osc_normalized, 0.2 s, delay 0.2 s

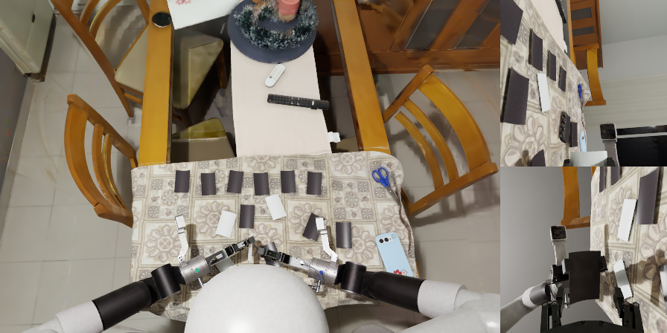R 273 -41 108, 31 94 -16, 2 -17 -98, 63. L 306 8 108, 46 -88 -13, -4 -17 98, 48. Camera 75 1 1243, 38 0 -92, 0 -100 0

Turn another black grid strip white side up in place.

[-0.013, -0.038, -0.020, -0.231, -0.038, 0.031, -0.84, -0.009, 0.048, -0.022, 0.216, -0.067, -0.061, -0.23]
